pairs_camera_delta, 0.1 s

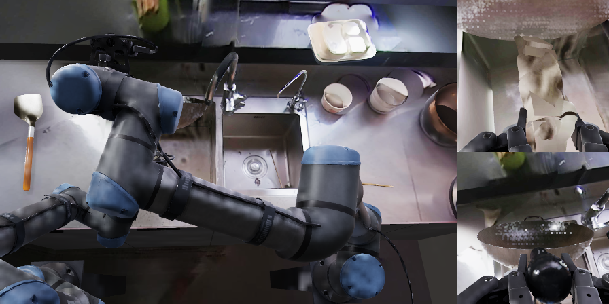R -230 -160 815, 0 -22 98, 99 14 3, 36. L -252 19 1124, 2 -33 94, 99 14 3, 40. Camera 1396, 8 -36 -93

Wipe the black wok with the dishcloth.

R: grip=-36 | L: position x=-16 y=-1 z=+1 rotation rx=+0.8 ry=-4.2 rz=+1.9 grip=-38
